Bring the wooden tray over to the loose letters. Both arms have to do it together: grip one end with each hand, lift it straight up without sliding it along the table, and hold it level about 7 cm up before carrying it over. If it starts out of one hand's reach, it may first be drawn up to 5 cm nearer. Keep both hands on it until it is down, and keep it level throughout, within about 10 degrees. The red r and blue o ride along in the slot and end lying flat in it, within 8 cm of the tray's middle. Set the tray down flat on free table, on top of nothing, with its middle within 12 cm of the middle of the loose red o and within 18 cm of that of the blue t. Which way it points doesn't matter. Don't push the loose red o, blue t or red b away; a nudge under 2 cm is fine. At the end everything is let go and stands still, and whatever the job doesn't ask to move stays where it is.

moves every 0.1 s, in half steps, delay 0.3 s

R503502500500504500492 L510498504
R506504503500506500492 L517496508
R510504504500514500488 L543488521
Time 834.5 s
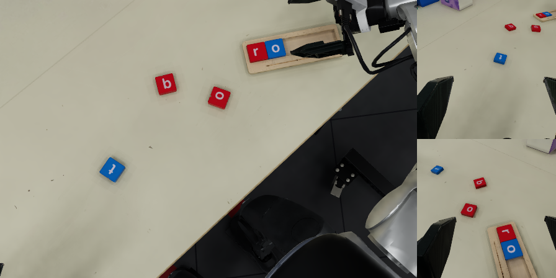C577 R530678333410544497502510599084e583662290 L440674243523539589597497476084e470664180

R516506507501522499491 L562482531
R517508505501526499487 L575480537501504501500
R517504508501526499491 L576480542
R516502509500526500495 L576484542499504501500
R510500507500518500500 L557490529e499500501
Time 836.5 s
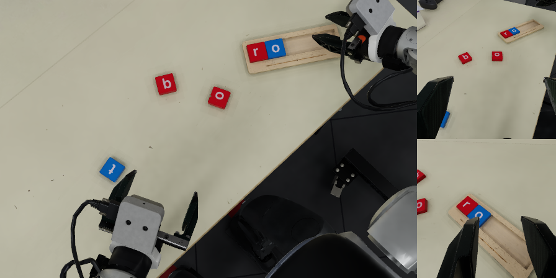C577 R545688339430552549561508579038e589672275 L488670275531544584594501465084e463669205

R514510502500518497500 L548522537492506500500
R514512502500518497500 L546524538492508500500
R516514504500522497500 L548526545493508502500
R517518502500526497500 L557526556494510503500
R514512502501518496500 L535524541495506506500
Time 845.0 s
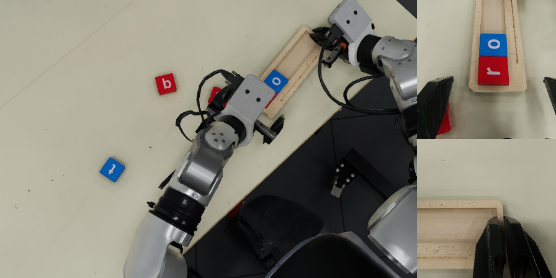C577 R546711346435557551563501578005e583676278 L523706313549564560578499437084e482667245

L500516503
L501516501
L503518500500502500500
L503518500
L501518499
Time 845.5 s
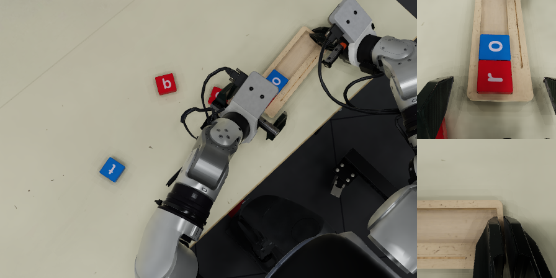C577 R546711346435557551563501578005e583676278 L524708315548564560578500438084e485667246

L500514497
L500508497
L503504497
L503504497
L503504497
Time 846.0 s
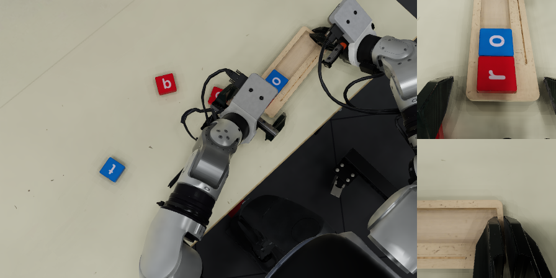C577 R546711346435557551563501578005e583676278 L524711315548564560578500437084e487668246

L503504497
L503504497500500500460
L501502499500500500460
L501500499501500499460
L500500500500500500460
L501500501500500500460
L499500501500500500460
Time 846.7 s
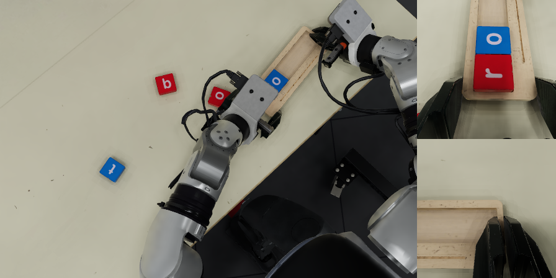C577 R546711346435557551563501578005e583676278 L524711314549564560578499437062e487668246

hold
hold
hold
hold
R500492500 L500492500
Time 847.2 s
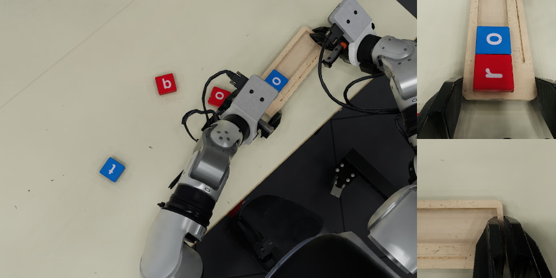C577 R546711346436557551563501578005e583676278 L524711314549564560578499437062e486667246

R500484500 L500482500
R500460500 L500458500
R499438504 L499438501
R499420501 L501422501
R499414501 L503414500
R499430499 L501430499
R499450499 L500450497
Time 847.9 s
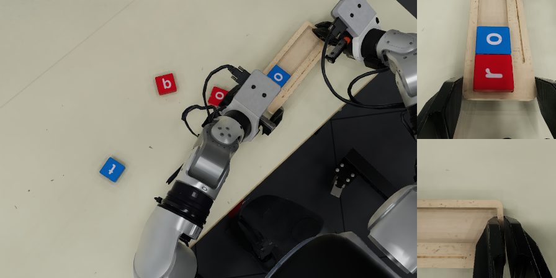C577 R546702346436557551563501578005e585674279 L524703315548564560577501437062e484665247

R500474500 L501474499
R499484501 L500486500
R497490503 L500492500
R499490504 L500492500
R497490503 L500492500
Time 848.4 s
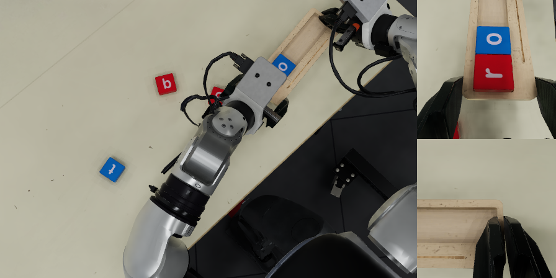C577 R546693346436558551563502578005e587670281 L524694314548564559577500437062e482660248

R497490503 L500492500
R497492503 L499494501
R499494501
hold
hold
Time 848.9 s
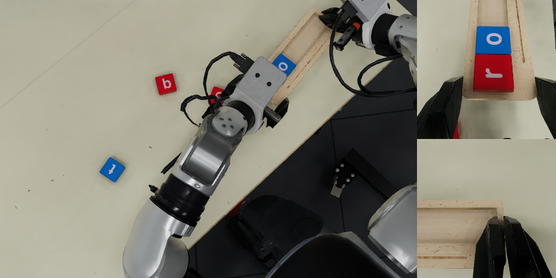C577 R546693346436558551563502578005e587670281 L524693314548564560578500437062e482660248

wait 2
R494500497 L491500497
R487500493500502500495 L486500495
R471502484500504500495 L467500485500504500490
R458504474499506499495 L453502477500506500490
R447504463499508499495 L442502468500510500490
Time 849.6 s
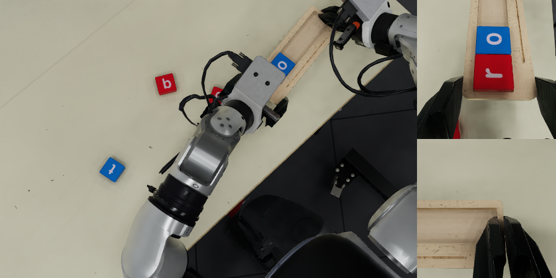C577 R545691346435556551563501578005e586671281 L523692314549563560578500437062e480660247

R443506455497510497495 L435504461500510500490
R451508459497510497495 L447506463499510501490
R453508456498508496495 L449506461499510501490
R450512451498508496495 L445510456499510501490
R450512448498508496495 L446510455500510500490
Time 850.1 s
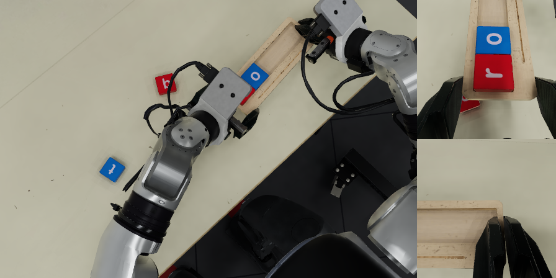C577 R533690339437555555567502574005e581677279 L510692308552563558574499433062e471659240

R453512445500508494495 L448512451500510500490
R453514439500508494495 L447514445499510501490
R457516440500508494495 L453514448499510501490
R463520437500506494495 L459518445499510501490
R464524433500506494495 L460524440500508503490
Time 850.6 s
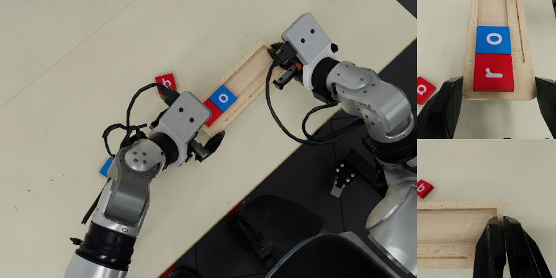C577 R522692328440555558571503570005e570685275 L497693299556563554570499429062e463658230

R467524433500506494495 L464524442500508503490
R477536434500506494495 L474536443500508503490
R484544438500504494495e541502442 L481544447500508503490
R487544444501504496495e552496450 L486546451501506501490
R486530459 L488530466e503518470
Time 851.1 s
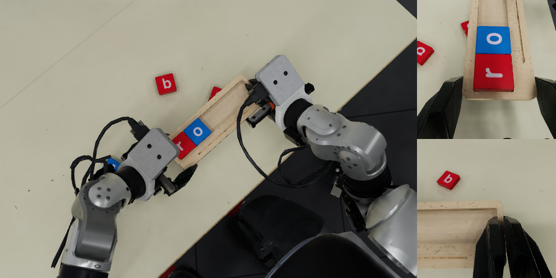C577 R515696314444556561575503566005e563690265 L488697286559563551566498425062e459659218

R489532473 L494532478
R492532485 L495532487
R495536487 L497534492
R497532489 L497532492
R498528487 L500528492
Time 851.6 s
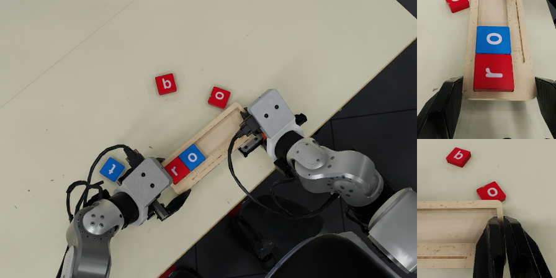C577 R513704307446556563576501565005e571689257 L486705280560562550565499424062e459663212

R500522489 L500522492
R498522490 L498522493
R497522492 L500522494
R500526492 L500524494
R500524492e510496501 L500522494
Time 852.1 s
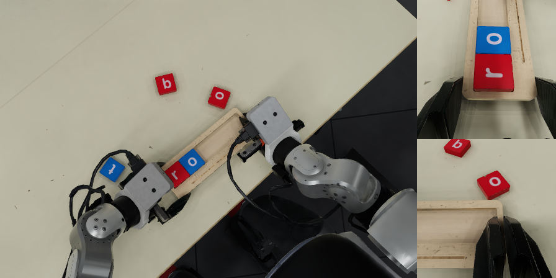C577 R513708306446556563577501564005e574688256 L486709279560562551565500424062e460665212

R500518492e509496503 L500516494
R498512490 L498510493
R500510489 L500508492
R500510489 L501508493
R498510490 L501508493
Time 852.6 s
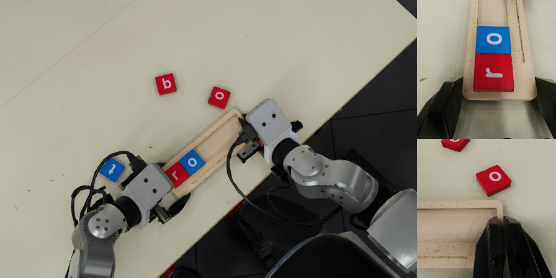C577 R513710306446555563576501565005e575687256 L486711279560562551565500424062e461666212

R500508492 L500506494
R498506493 L501504496
R500506494 L501504496
R500506494 L500504497
R500504494 L501504499
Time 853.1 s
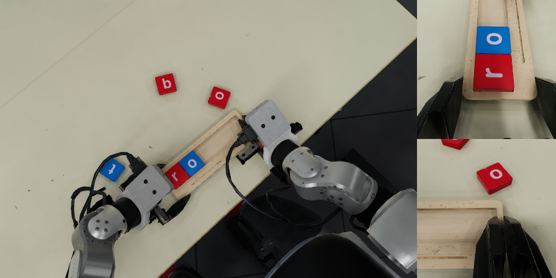C577 R513710306447556564577501564005e575687256 L486711279560562551565500424062e461666212

R500504497 L501504499
R500504497
R500504497
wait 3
R500500500500500500514 L501502499497502500514
R500500500500500500510 L501502499497502500511
R500500500500500500506 L501502499499502501508
L496502502
L496502502
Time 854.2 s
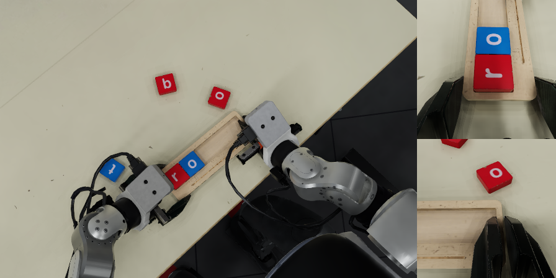C577 R513710306447556564577500564014e575687256 L487711278561562549563500422071e461666212

L496502502
R499490499 L496490502
R500480500 L494480500
R504454507500500500530 L487450490500498500512
R510430518500502503530 L477422487503498500512
R512430525504502507518 L480420492507500498507
R515454522504502504500 L487438499510502498500
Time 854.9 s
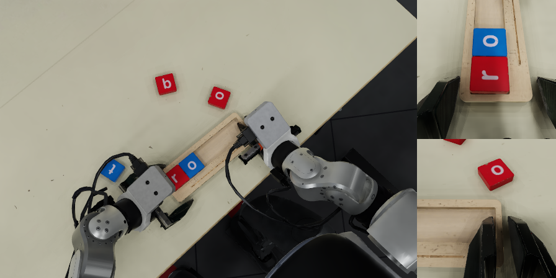C577 R514710305448559562576499565026e574688256 L486711276560565547564497423076e460664211

R513472521 L489458500508502500500
R506474520506502505500e512494525 L489464503510500501500
R505476518506500505500e518490525 L490466505510502501500
R503476517504502507500 L489466506510502501500
R503478517502502507500 L487468505510500501500
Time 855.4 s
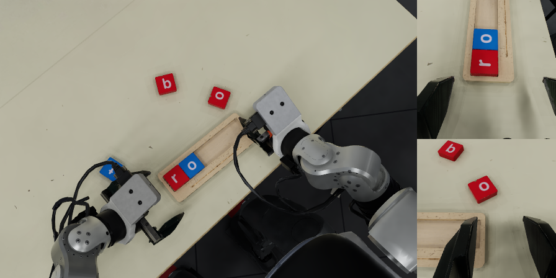C577 R517702308448559562576499565043e572689260 L482702272560565547564496423082e458659206

R503476517503502506500 L486468506510500501500
R500480514504502504500 L492470509510500501500
R499484510506502505500e510494512 L496476510509500503500
R497484509506502505500e512494511 L496478513509500503500
R495484509504502507500 L496480513509500503500
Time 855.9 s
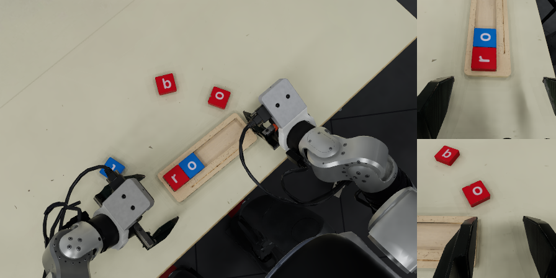C577 R519700310448559561576500565043e574688263 L480700270560564547564496423082e457657205

R493484507503502506500 L493480513509500503500
R499488507504504504500 L495480514509500503500
R500494506 L495482511507500501500
R500496503 L496488507
L497494503
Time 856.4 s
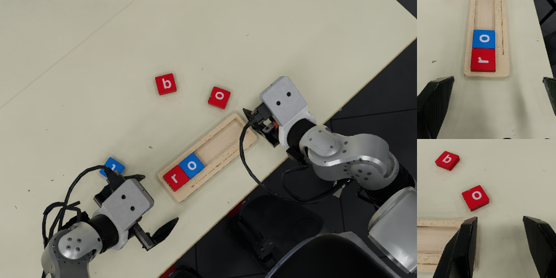C577 R518699311447557562576501565043e574687264 L480698271560564548564498423082e457657204

hold
hold
hold
hold
hold
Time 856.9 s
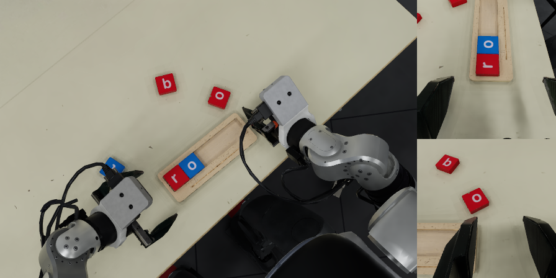C577 R518699311447556563577501564043e574687264 L480697272560563549564499423082e457656205

hold
hold
hold
hold
hold
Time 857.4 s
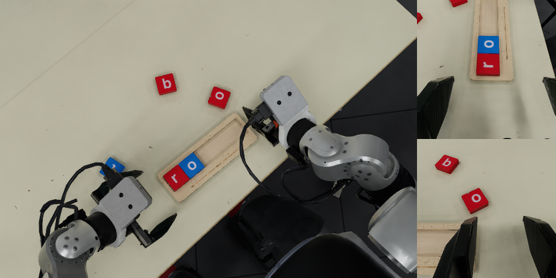C577 R518699311447556563577501564043e575687264 L480697272560563549564499423082e457656204

hold
hold
hold
hold
hold
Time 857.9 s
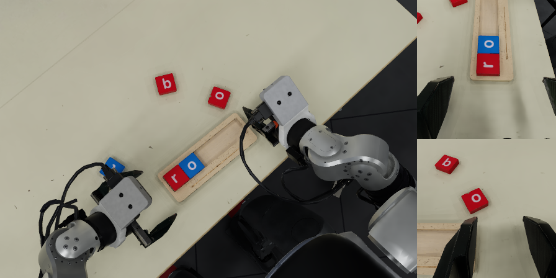C577 R518699311447556563577501564043e575687264 L480697272560563549564499423082e457656204

done
